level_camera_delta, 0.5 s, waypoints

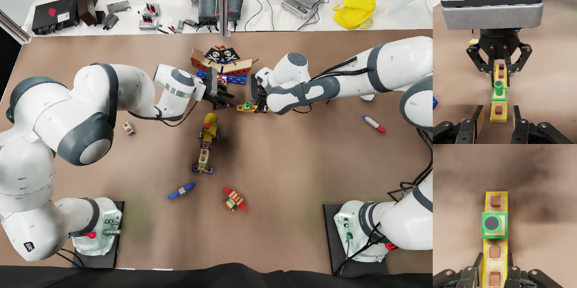R 160 927 492, -25 97 0, 4 1 100, 31. L 34 854 492, 82 58 -2, -3 1 -100, 42. Camera 946, -4 95 32, 100 4 0

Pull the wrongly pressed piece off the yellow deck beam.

R500500500500500500469 L507501504499501498501
